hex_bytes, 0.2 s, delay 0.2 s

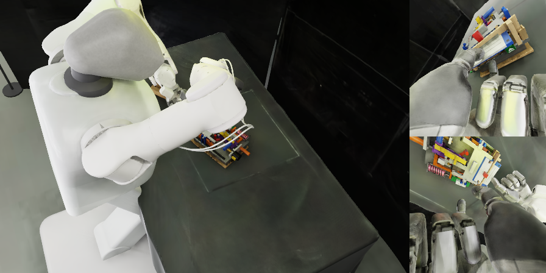R 73 1012 917, -3 99 -11, -86 -8 -50, 24, tips -48 -79 197, -45 -110 197, -27 -77 97, -8 -80 92, 11 -86 81. L -12 1155 976, 59 8 -81, -11 99 1, 18, tips -46 79 194, -46 105 192, -27 78 99, -5 79 94, 13 85 84. Camera 1223, 1 80 61, 100 -1 0

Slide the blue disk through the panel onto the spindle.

800800800800800800B6980080080080080080080080080080080080080080080082B7357D389082F75A7847CD7998187D1881820800800800800800800800800800
